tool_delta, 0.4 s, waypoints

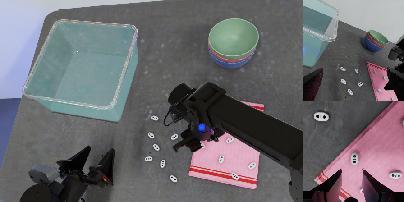R 21 788 290, -2 100 1, 87 1 49, 27. L -230 659 231, 44 21 87, 82 -50 -29, 88. Camera 844, -13 87 48, 99 15 0

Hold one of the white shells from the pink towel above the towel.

R497502511498495499499
